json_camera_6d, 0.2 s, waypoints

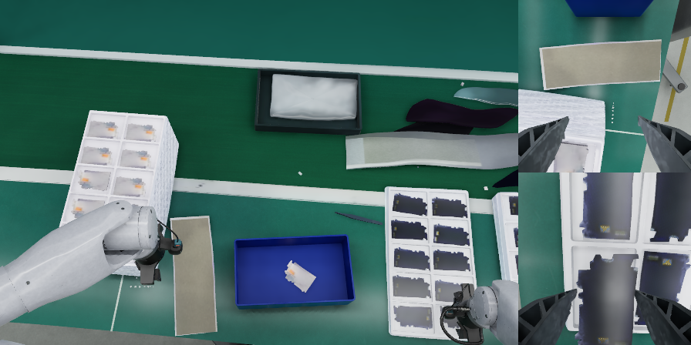R 501 367 1166, 2 37 93, 4 -93 37, 54. L -234 197 1049, 1 38 93, 4 93 -38, 67. Camera 1277, -1 -38 -93
{"right": {"position": [0.501, 0.367, 1.166], "rotation": [-0.999, -0.034, 0.036, 0.045, -0.930, 0.365], "gripper": 0.054}, "left": {"position": [-0.234, 0.197, 1.049], "rotation": [0.999, -0.041, 0.001, 0.038, 0.926, -0.376], "gripper": 0.067}}

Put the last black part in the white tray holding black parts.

{"right": {"position": [0.505, 0.379, 1.190], "rotation": [-0.998, -0.048, 0.032, 0.057, -0.930, 0.362], "gripper": 0.043}, "left": {"position": [-0.234, 0.197, 1.050], "rotation": [0.999, -0.040, 0.001, 0.038, 0.926, -0.376], "gripper": 0.068}}
